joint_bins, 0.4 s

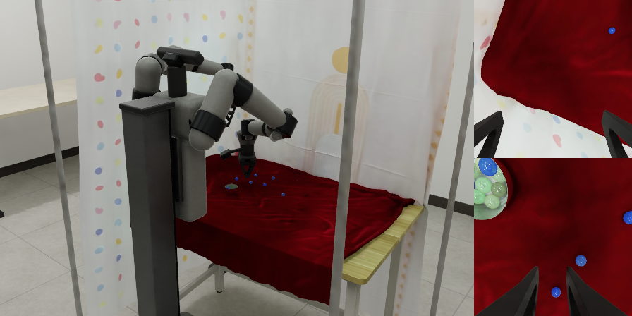R joints -53 14 -75 -89 -31 24 -76, 422 63 59, 0 0 -100, 72 69 0, 25. L joints -87 31 -85 -58 32 49 -63, 532 258 228, 1 1 -100, -82 -57 -1, 89. Camera -1074 -1114 825, 73 60 -34, 64 -77 0

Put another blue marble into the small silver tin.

136 108 141 169 119 105 130 72 128 128 128 128 128 128 128 252
